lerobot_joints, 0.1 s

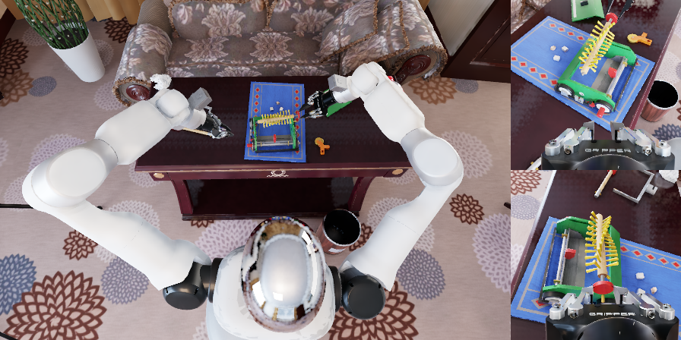R joints -126 -59 80 61 67 6 -66, 641 -95 140, 11 60 -80, 95 16 25, 29. L joints 88 56 -44 -101 -105 19 37, 517 164 171, 31 -49 -82, -85 -53 0, 23. Camera -84 43 1054, 46 2 -89, 6 -100 1
{"right_j1.pos": -126.1, "right_j2.pos": -58.6, "right_j3.pos": 80.4, "right_j4.pos": 60.8, "right_j5.pos": 66.8, "right_j6.pos": 5.7, "right_j7.pos": -65.8, "right_grip.pos": 29, "left_j1.pos": 88.2, "left_j2.pos": 55.6, "left_j3.pos": -43.6, "left_j4.pos": -101.3, "left_j5.pos": -104.8, "left_j6.pos": 18.9, "left_j7.pos": 36.7, "left_grip.pos": 23}

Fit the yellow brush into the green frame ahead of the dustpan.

{"right_j1.pos": -126.9, "right_j2.pos": -58.5, "right_j3.pos": 80.1, "right_j4.pos": 61.2, "right_j5.pos": 66.4, "right_j6.pos": 6.1, "right_j7.pos": -64.7, "right_grip.pos": 0, "left_j1.pos": 88.2, "left_j2.pos": 55.6, "left_j3.pos": -43.6, "left_j4.pos": -101.3, "left_j5.pos": -104.8, "left_j6.pos": 18.9, "left_j7.pos": 36.7, "left_grip.pos": 23}
